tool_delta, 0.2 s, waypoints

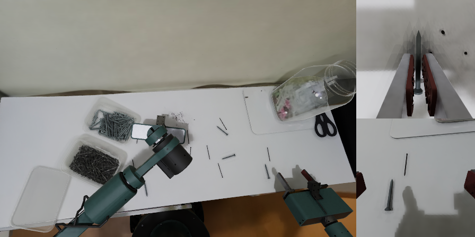R 446 623 -5, -12 60 79, 99 6 11, 86. L 1 675 144, 3 97 23, 100 -1 -9, 6. Camera 697, 9 96 28, 100 -10 0

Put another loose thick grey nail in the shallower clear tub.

R500501500500500500500 L509498465501500500494
